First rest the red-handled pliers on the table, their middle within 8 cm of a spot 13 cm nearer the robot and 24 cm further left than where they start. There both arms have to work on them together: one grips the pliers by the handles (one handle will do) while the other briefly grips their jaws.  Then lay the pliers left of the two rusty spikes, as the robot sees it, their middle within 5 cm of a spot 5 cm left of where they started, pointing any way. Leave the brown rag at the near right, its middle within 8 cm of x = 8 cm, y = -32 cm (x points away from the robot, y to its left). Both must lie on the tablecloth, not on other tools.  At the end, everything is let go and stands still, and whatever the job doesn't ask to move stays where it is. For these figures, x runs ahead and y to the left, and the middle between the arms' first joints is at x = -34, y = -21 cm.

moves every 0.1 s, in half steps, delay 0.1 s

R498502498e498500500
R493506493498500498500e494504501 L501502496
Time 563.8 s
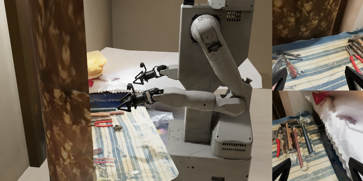C520 R495666767409538515515498599089e651655738 L473664646407534515515497599089e632656630

R484514486495500497500e484508500 L501502496
R474520478493500497500e476512500 L501502496
R465526467491500495500e467514499
R460534462489500494500e460516500
R453538456489500494500e451518499
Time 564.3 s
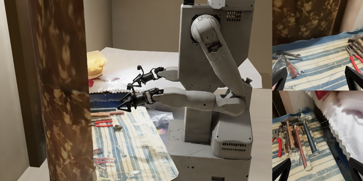C520 R490672763410542514516503599089e645657739 L473664646407534515515497599089e632656630

R448540449489500492500e445520498
R443544442488498490500e439520499
R440542436488496488500e433520500
R437542433490496487500e429520498
R437540429490496487500e425518499
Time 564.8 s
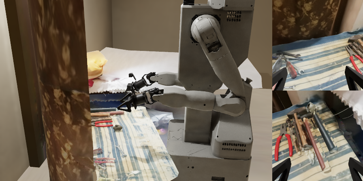C520 R478684750415552509517511598089e632661738 L473664646407534515515497599089e632656630

R438540422492494485500e423516499
R440538422496494484500e421512500
R442534422498494484500e421510500
R446532421498492484500e421508500
R448528425500490484500e421504502
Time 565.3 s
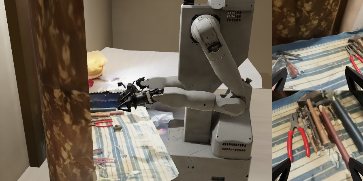C520 R464696731424565502514514598089e614664738 L473664646407534515515497599089e632656630

R453526432504490483500e423502501
R456522438506490485500e425500501
R461518441506492487500e431496500
R464516447506492487500e436496502
R469514454506492487500e439494501
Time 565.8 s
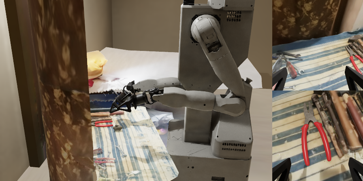C520 R455704715434575499509509599089e597664739 L473664646407534515515497599089e632656630

R472510462508492489500e446494502
R477506469509492493500e454492501
R480506473507494493500e462494500
R485506480505496493500e468494501
R490504485503496495500e476496502
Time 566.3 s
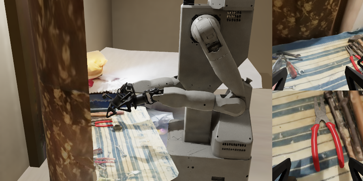C520 R449707707441581501504502600089e585663739 L473664646407534515515497599089e632656630

R493498491e488498500
R499498494e496500501
R501500496
R501500494
R501500496
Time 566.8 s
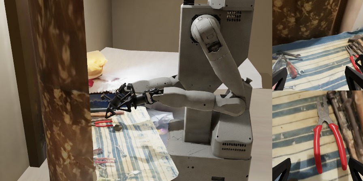C520 R448708706442582501503500600089e583662739 L473664646407534515515497599089e632656630

R501498496
hold
hold
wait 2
R490514499502500500460 L499508494497506496500
R477526497502500500460 L500516488495514495500
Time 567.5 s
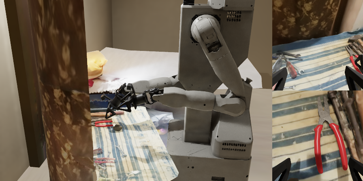C520 R448708705443582501503500600082e582662739 L473664646407534516515496599089e631656628

R461544498502498500469 L499526478491520493494
R451550499500498502489e439484525 L498534472488524490494
R458542500e443484527 L499530478490522489500
R467540509 L498530474488524490500
R468544519 L498534470486530490500
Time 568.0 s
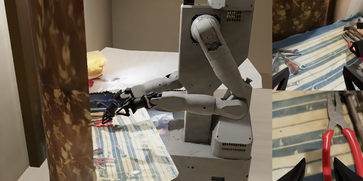C520 R441719702443582499500501600043e572660741 L473670641414542529532500595083e628654613

R481542507 L497544464484534486492
R490532503 L495542456482534487492
R493512495500500500460e483494511 L496540460484534486491
R497502494500500500460e488496514 L496542460484536486500
R492494503500500500471 L494542458484534488493
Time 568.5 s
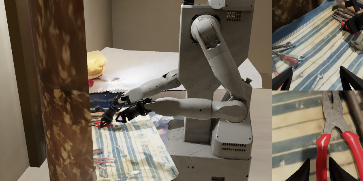C520 R438727703443582501501500600024e568658742 L474680634431555546558505581072e619649589

R494496511502500502483 L492540459484534488495
R494498511502500502483 L494542462484534488493
R495496507500500502483 L494540462484534488500
R497496505 L494538460484534488493
R499498504 L492538457484534488495
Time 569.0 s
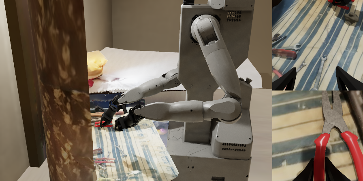C520 R438727703443582500501500600018e567658743 L475691626454568557580504560060e604640570

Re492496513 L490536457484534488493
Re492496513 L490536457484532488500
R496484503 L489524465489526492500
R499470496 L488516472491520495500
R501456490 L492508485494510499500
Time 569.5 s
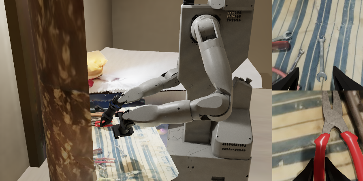C520 R438726705444583501501499600018e566657745 L474700618477578559593500536052e590633559

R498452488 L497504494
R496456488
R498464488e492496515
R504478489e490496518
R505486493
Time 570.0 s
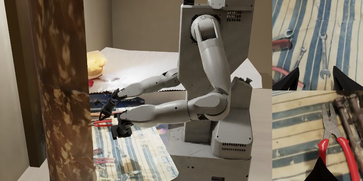C520 R437715703442581501501500600000e567658746 L473701616479579558594501534052e587632559

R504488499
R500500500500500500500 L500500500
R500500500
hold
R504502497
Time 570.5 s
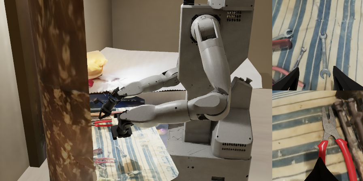C520 R436713704441581502502499600000e566657748 L473701616479579558594501533052e587632558

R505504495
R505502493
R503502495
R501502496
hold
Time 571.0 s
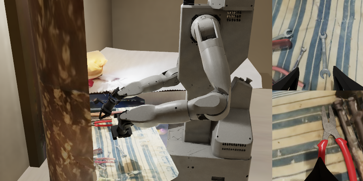C520 R437714704442581501501499600000e566657748 L473701616479579558594501533052e587632558

hold
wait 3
R500506500500500500540
R500512500500500500540
R500522502500500498535
R500530502500500498515
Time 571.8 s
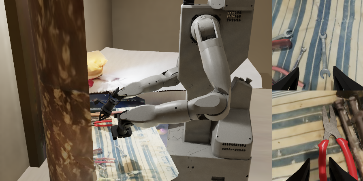C520 R437715704442581501501499600034e566657748 L473701616479579558594501533052e587632558

R498534500
R498532500e487494508
R498524500e487494510
R496518501
R493516509500502500500
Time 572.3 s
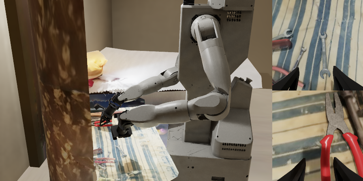C520 R437723703443582501501500600043e564656749 L473701616479579558594501533052e587632558

R497514507
R500516500
R500510498
R500512500498500498500
R497510496
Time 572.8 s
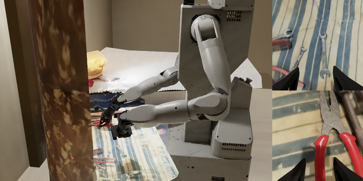C520 R437726705443582502502500600043e563656749 L473701616479579558594501533052e587632558

R497506496
R497500496
R499500496
hold
hold
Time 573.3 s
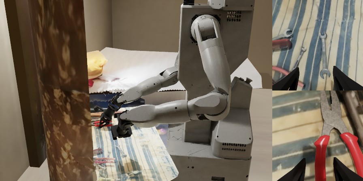C520 R437727705444583501502500600043e563656749 L473701616479579558594501533052e587632558

hold
hold
hold
R500502502502500500460
R500500500502500500460
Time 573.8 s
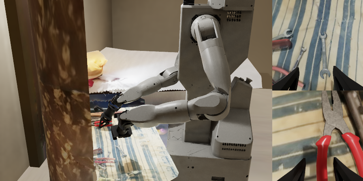C520 R437727704444583501502501600036e563656748 L473701616479579558594501533052e587632558

R498500500500500500471
R500500500500500500483
R500500502500500500483
R500500502500500500483
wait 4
R500494498
R499488496
R499482496
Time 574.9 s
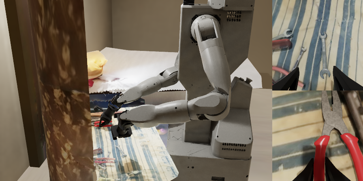C520 R437727704444583501502500600018e563656748 L473701616479579558594501533052e587632558

R499474492
R495472493
R491472497
R492480499
R494486499
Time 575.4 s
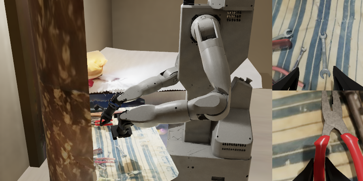C520 R438724703445583501501500600018e564656748 L473701616479579558594501533052e587632558

R494490501e495498509
R494492503e495498509
R490488501
R488486504
R490488501
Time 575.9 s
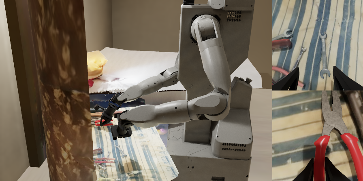C520 R438724703445584501502500600018e563656749 L473701616479579558594501533052e587632558

R494492501
R496496501
hold
hold
hold
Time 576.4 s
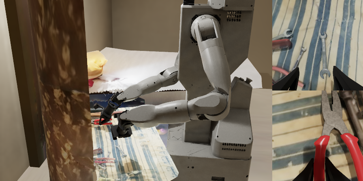C520 R437722703444583501502500600018e563656749 L473701616479579558594501533052e586632559

hold
R501488492500496500490 L494502503500506500500
R500476484500494500490 L489506508500514500500
R502460469500488500490 L476506516500524500500
R504450459500486500490 L462504514500530502500
R518456447498478500490 L456500515501530504500
R533468438498472500490e495494537 L455498513501528504500
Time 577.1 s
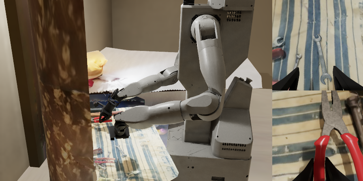C520 R438715697444583497493500600018e563656751 L472704620492579561599499515052e578633560

R538484446500474500490e494492541 L465498511500522502500
R541496462502474498490 L468502515500522502500
R540496468502474500490 L470504519502524502500
R539496464500474500490 L472506518502522502500
R544500459500474500490 L468502519502522502500
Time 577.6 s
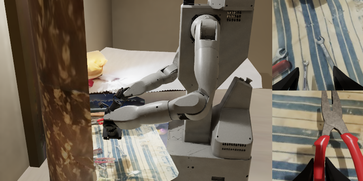C520 R448712684447583483470500595018e562654759 L466706623505579561600500492052e565634565

R547500449500472500490e481484537 L468502519500526502500
R544498453500474500490e473480538 L470504519500522502500
R536492456498474500490 L469500521502522502500
R529488463501476504490 L471504521502524500500
R533492461501476504490 L470506519502522500500
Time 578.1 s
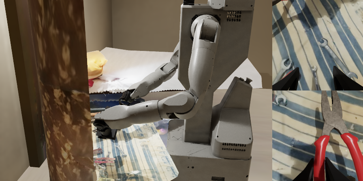C520 R460713671453583471448501585018e559651765 L461707626518579558596500471052e554636572

R544500453500474500490e470480519 L469502525502524502500
R551502446500470498490e462474518 L471504523502526502500
R539494452498474500490 L473504520500522502500e446490528
R519506465499482504490 L471504523502522502500e444486529
R514526474501484504490 L470500519502524502500
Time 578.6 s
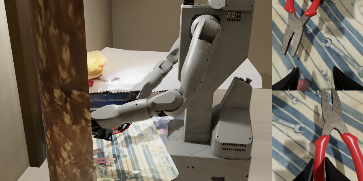C520 R472714659461583460430501571018e553648769 L457711630531579553587499450052e542636580

R522536472500486498490e474488492 L467496511500520502500
R517524481500492498490e479488495 L476496516502510502500
R500514488 L488502516502508500500e471484508
R485512494 L494504511500510498500e472480504
R491520497 L490502501498510500500
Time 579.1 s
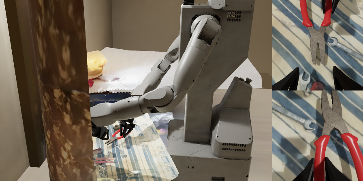C520 R476721656464583458424500565018e550646768 L453712634538579549579500439052e533634585

R501522496 L480490499
R505514491 L484492504502502502500
R503510491e491496495 L496500503e485484494
R503510491e489494496 L499502504e486482490
R499512494 L496496501
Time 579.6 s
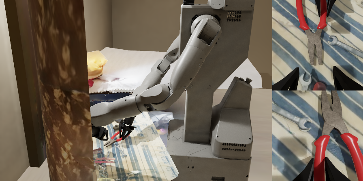C520 R475725656463583458424500565018e549646766 L452712634540579547577499436052e529631586

R495510495 L487488494
R499508494 L497498496
R501506494500498498515 L506506501
R503504495500498498515 L505506503e495490493
R504502497500500498514 Le493490493
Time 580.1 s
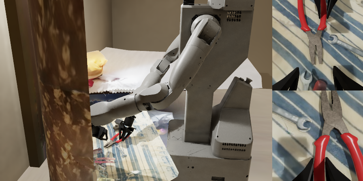C520 R474727655463583457424500565023e548645766 L451711634539579547577500436052e529630585

R506506499 L495496497
R510510501 L493494497
R506506501
R506504499 L502502502
R504504499
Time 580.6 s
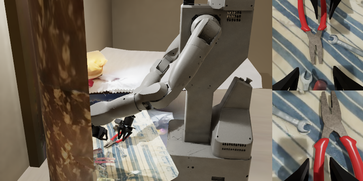C520 R474726655463582457424500565031e547645765 L451711633539579547577500436052e528629584

R504504499
hold
hold
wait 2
R496500501 L508518511500500500495
R492500499 L513536520500500500495
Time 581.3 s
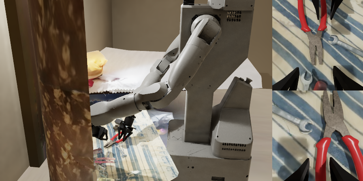C520 R474726654463582457424500565031e548645765 L451711634539579548577500436051e528629585

R492500499 L517546522500502498495
R496500499 L518544526
L516540524
L513532516
L510524511e497500505
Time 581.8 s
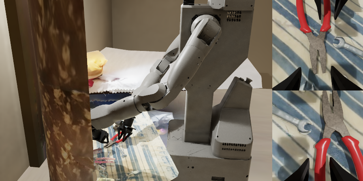C520 R474727654463583457424500565031e548645765 L452719638539579548577501436045e527631589

L509520509e496498501
L505516503
L494508503
L497510507
L503514510
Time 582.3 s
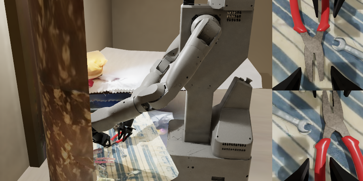C520 R474727654463583457424500565031e547645765 L455724638540579547577499436045e527632590

Re492494503 L504512512
R500500500500500500469e490494503 L503508508500500500467
R498498500500500502469 L503504504500500500467
R496498501500500502482 L502502502500500500481
R500500498500500500483 L503502504500500500492
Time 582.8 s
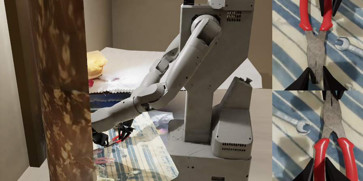C520 R473727655463583457424500565018e546644765 L454725639539579547577500436021e527632591

R500500500500500500483 L503502504500500500492
R502500498 L502502502500500500492
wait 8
L500500502500500500522
L500500502500500500522
L500500500500502500516
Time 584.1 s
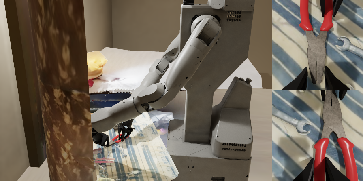C520 R474727654463583457424500565018e546644765 L454725639539579548577501436033e527632591

hold
hold
R499500504
hold
R499486504 L497480490
R501474504 L494460485
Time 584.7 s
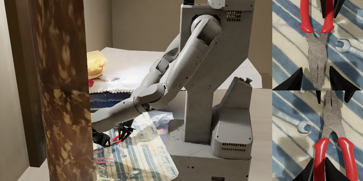C520 R474727654463583457424500565018e546644765 L455725640539579547576500436041e527632590

R501450504 L489428465500494500500
R491428505 L485408440498490500500
R470428517499506504490 L490420423498486502500
R452442531499512504490 L500442417498482502500
R447454540499514504490 L515460423498480498500
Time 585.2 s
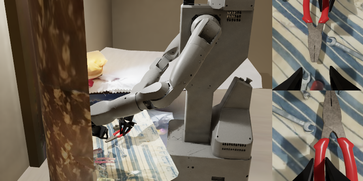C520 R474717656464584458425501566018e546643770 L452708631536579550580502440041e530626578

R468470527498508502490e483480521 L517484451498488498500
R464484532500510502490e482482517 L513482454500488500500
R447488540501516504490 L511472450500482500500e529466447
R434486546501520506490 L513464435500480500500e535458436
R431488553499522504490 L509468424496482501500
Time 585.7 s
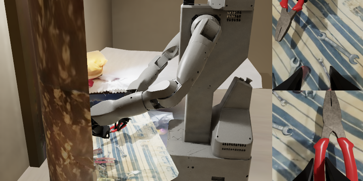C520 R465713665460583463433501574018e545640773 L455701620530578555587501451041e537620566

R437494554498520502490 L509476438498484500500
R443496551500518502490e487488510 L511482462500490500500
R443494551500520502490e485486508 L508492485
R435488552500520502490 L501498494
R430482549501518506490
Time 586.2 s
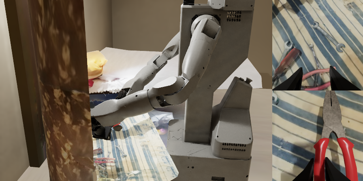C520 R453715677455584470446501584018e544639775 L457697608525579556591500459041e542614558

R431484551501518504490
R435488550499520504490
R438490546499520504490
R449510536501516504490
R461526522498510502490
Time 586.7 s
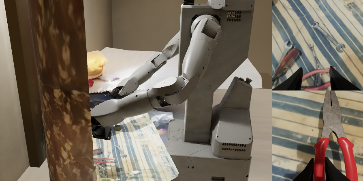C520 R439715691449583478460500592018e542638774 L457697608525579556591500459041e543614558

R472530512498508502490
R481514505
R488512500
R491512495
R491514495
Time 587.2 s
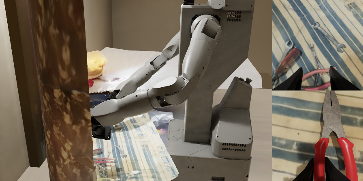C520 R435722694448583480465501594018e541639771 L457697608525579556591500459041e543614558

R493512495
R493504497
R491502497
R491502497
R491504497
